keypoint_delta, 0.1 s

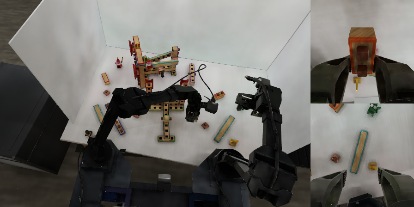R 417 743 389, 7 98 18, 92 1 -40, 53. L 215 876 424, 25 96 -9, 33 0 94, 31. Camera 996, 1 87 50, 100 -1 0

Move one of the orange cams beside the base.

R500500500496500502504500498 L498520495488500469508500528
